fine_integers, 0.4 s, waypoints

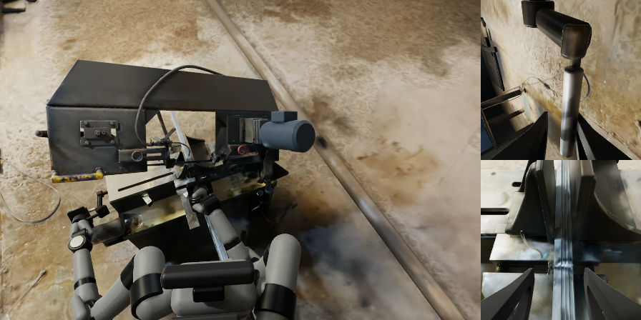R 495 107 628, 77 27 -58, 34 -94 0, 43. L 398 607 564, 69 37 -62, -58 -24 -78, 23. Camera -110 -49 1725, 54 -3 -84, -4 -100 1
49511,10685,62829,-26218,-4532,-13498,4329,39829,60717,56430,-19370,12389,-5383,2345

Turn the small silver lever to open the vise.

49495,10767,62772,-26191,-4561,-13466,4426,46005,60289,61944,-19319,12833,-5216,2208
